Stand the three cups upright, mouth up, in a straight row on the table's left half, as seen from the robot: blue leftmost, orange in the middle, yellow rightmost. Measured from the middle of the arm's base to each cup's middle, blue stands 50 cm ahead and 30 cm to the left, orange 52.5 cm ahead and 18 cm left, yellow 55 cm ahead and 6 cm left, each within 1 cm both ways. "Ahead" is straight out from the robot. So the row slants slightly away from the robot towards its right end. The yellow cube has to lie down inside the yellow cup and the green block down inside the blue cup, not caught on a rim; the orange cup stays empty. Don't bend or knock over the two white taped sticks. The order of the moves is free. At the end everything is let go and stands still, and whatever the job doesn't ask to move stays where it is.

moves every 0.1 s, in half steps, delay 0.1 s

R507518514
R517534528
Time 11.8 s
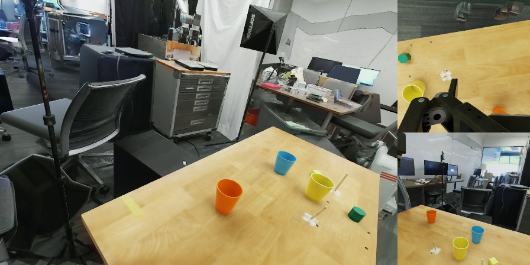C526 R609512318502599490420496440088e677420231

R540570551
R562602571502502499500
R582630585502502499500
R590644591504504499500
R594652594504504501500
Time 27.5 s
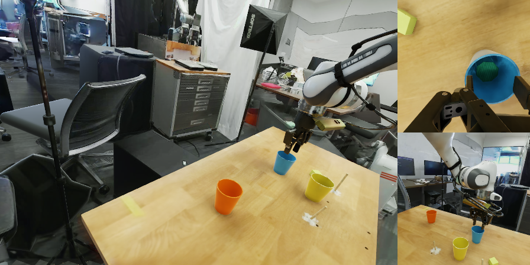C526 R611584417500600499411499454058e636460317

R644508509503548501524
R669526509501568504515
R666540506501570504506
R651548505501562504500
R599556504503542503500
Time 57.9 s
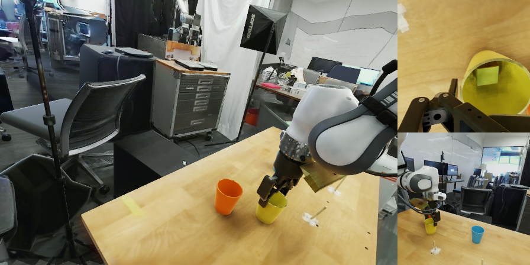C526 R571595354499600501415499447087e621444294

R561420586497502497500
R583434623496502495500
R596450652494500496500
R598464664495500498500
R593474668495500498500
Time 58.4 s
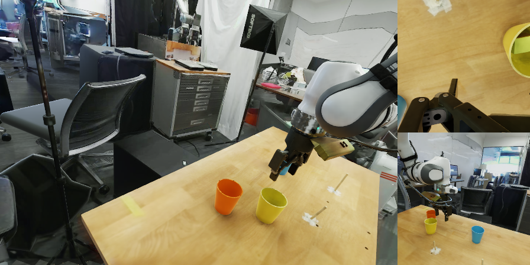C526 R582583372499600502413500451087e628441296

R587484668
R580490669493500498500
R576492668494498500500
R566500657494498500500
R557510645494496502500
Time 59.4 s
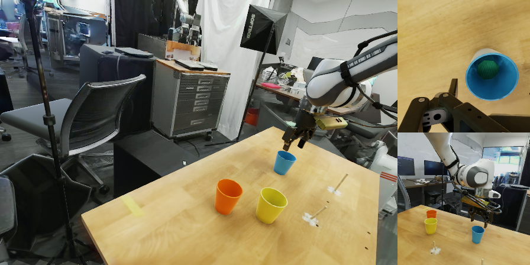C526 R610583417502600502411503455087e637458316

R487496511495494504500
R488492509493494505500
R489494506493494505500
R491496505495496504500
R498502505
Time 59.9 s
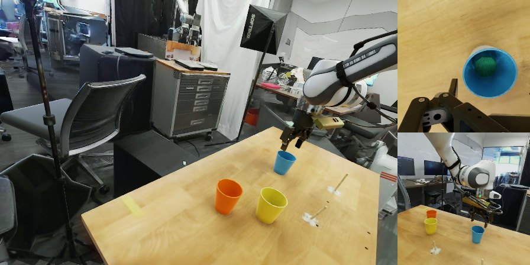C526 R608583418500600501411500453087e636460317

R503504503
R505504502
R504502501
hold
hold
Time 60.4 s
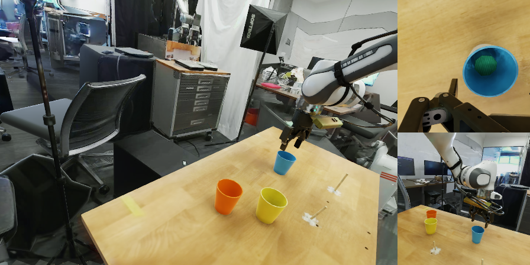C526 R608584419500600500412499453087e636462318

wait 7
R499506503
R496514508
R496528508
R496544508
R496554508
R495560510
R495556515
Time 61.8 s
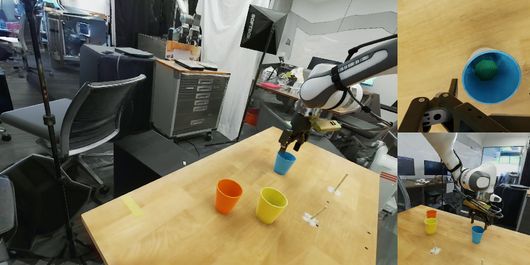C526 R608588418500600498412499453087e636464319

R494550517
R494540517
R494534517
R494528513
R496524506
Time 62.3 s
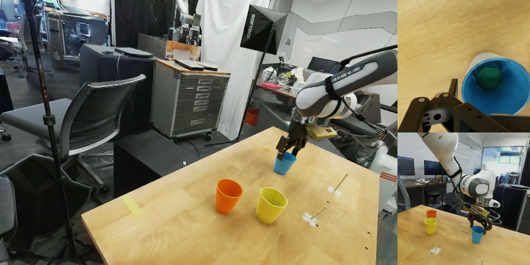C526 R608595418501600498412500453087e635469320

R496518506
R496514506
R494512506
R494510506
R495510504
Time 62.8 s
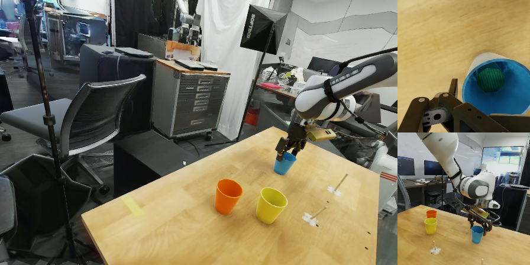C526 R608596418501600499412500453087e635470321

R496508501
R497504499
hold
hold
hold
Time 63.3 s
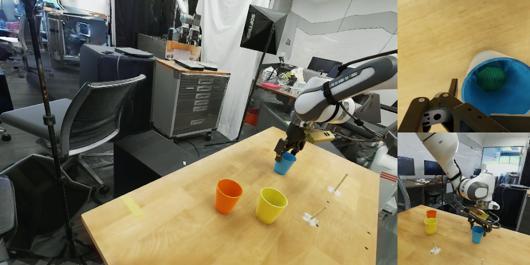C526 R608598419499600500412499453087e635470321

hold
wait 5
R501496497500500500460
R501496497500500500460
R501496497500500500460
R501496497499500498460
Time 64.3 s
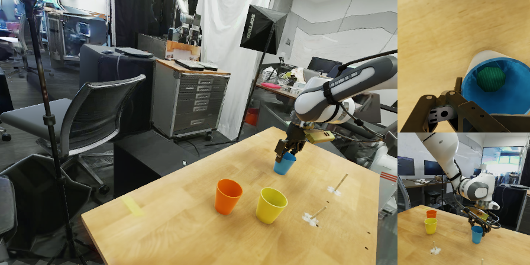C526 R608598419499600500412499453077e635470321

R502488493500500500460
R504480488500500500460
R502462487
R497446486
R484420474
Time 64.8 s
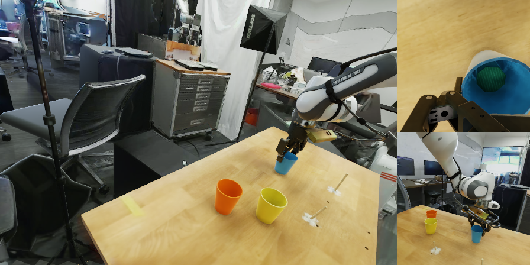C526 R608596418499600500412499453077e636467320

R474400458
R450390422499496496490
R433388390496494495490
R417406360496492495490
R412426345495490493490
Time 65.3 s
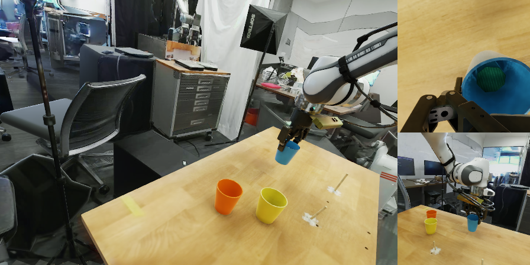C526 R599579410497600502413498450077e634454312

R411450337498486494490
R411466339498484494490
R413478342501482496490
R412482347502480495490
R414484350503478497490
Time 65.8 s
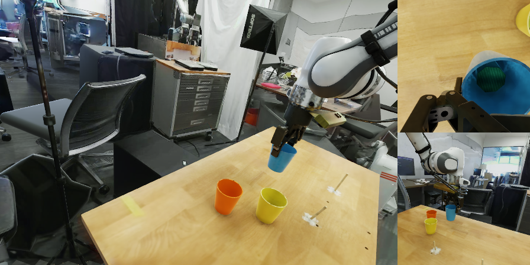C526 R578571381498600498420498440077e630440297

R411484354503478497490
R409484356504478499490
R408484359506478498490
R407488361506480498490
R405492362506480498490
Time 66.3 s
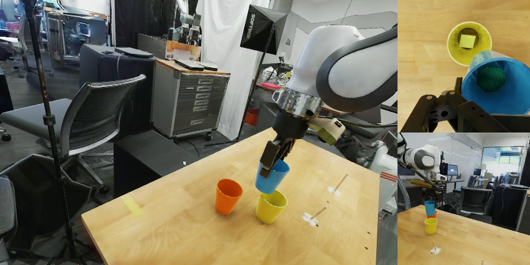C526 R559570351499600498432498427077e627434286

R404504365504482499490
R403516367504484499490
R404538375504488499490
R403560384504490499490
R414584410504494499490
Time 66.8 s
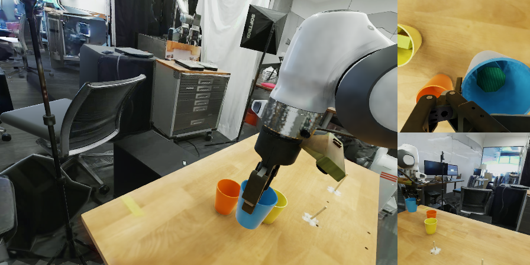C526 R541571322499600498443498418077e622434278

R425602434
R441602466503500497490
R449596489
R456580508
R461568514504504499490
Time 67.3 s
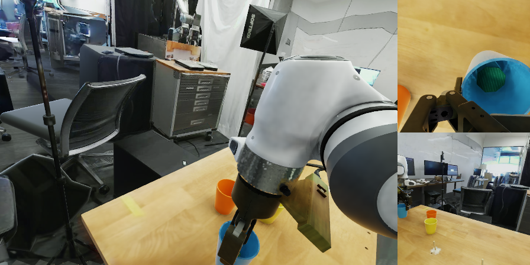C526 R532586307500600498446498416077e612441277

R466556519504504501490
R471548519506504500490
R475540518506504498490
R476534517506504498490
R483528517506504498490
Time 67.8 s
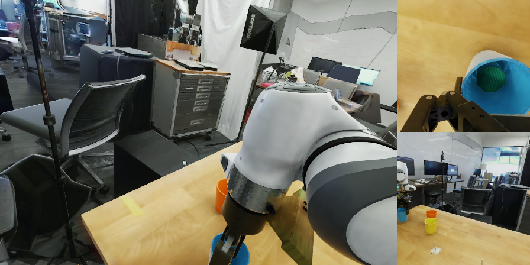C526 R530594307499600497446497416077e607446280

R489526517506504498490
R489522517506504498490
R487518517506504498490
R487514517506504498490
R487512517506502498490
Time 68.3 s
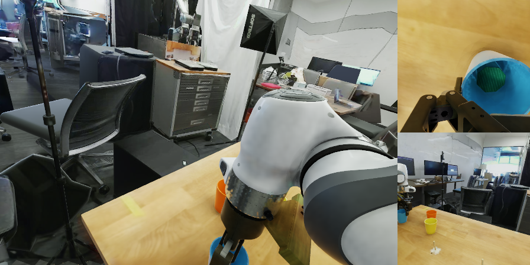C526 R531596306499600497446497416077e606448280

R485512518506502500490
R485512518506502500490
R487512516
R489510510
R492508507
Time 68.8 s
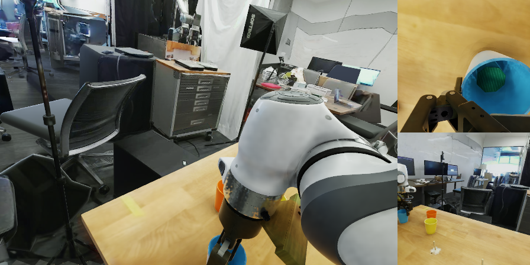C526 R530597308500600499445499416077e606448280

R495504504
hold
hold
hold
hold
hold
hold
hold
hold
hold
hold
R508496497
R513492495
R508496497
R504500499
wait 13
R504498499499500498514
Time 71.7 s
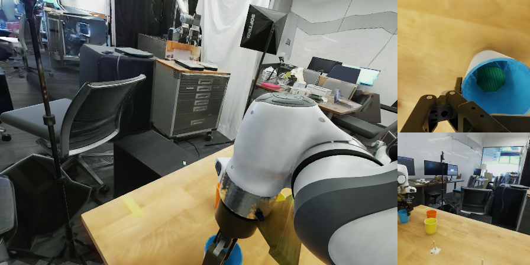C526 R528598309499600500445500417077e604450280

R504498499499500498511
R504498499499500498511
R502498499499500498507
R502486499
R504476499
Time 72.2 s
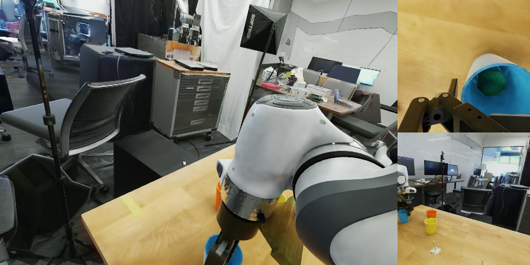C526 R530598308500600500445500417088e605449280

R504456499
R504438501
R506420528
R508408552
R515416601
R519428640
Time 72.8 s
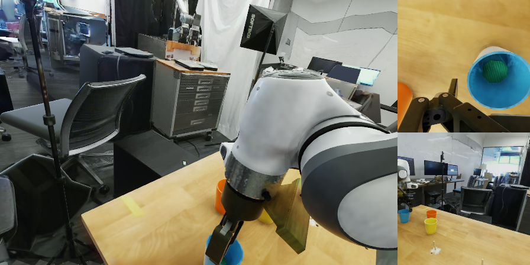C526 R530589314501600501444501417088e609445280

R518444666
R513456676
R505474660
R494492643495498504500
R483522600495498504500
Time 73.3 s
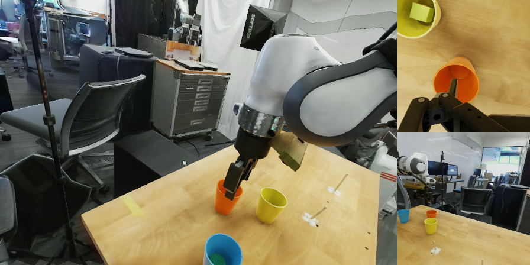C526 R538578344501600502444502417088e616444288

R477544566495496504500
R471542532495496504500
R469530513495496504500
R469514507
R468502505
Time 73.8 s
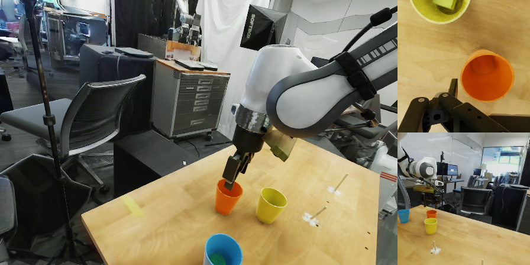C526 R540583354502600501444502417088e615450294

R470498505
R472500504
R477502502
R485504499
R493504498
